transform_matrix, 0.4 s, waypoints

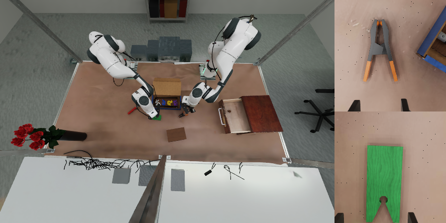R 572 -136 97, 0 1 -100, 100 -6 0, 73. L 515 234 113, -1 0 -100, -86 -50 1, 48. Camera 854 35 1063, -31 -2 -95, -2 100 -1
right matrix: 0.061 0.998 -0.004 0.572 0.998 -0.061 0.013 -0.136 0.013 -0.005 -1.000 0.097; gripper: 0.073
left matrix: 0.502 -0.865 -0.008 0.515 -0.865 -0.502 -0.004 0.234 -0.001 0.009 -1.000 0.113; gripper: 0.048

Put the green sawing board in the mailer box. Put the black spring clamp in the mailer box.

right matrix: 0.089 0.996 -0.004 0.579 0.996 -0.089 -0.001 -0.114 -0.001 -0.004 -1.000 0.046; gripper: 0.072
left matrix: 0.493 -0.870 -0.001 0.546 -0.870 -0.493 0.004 0.190 -0.004 -0.001 -1.000 0.071
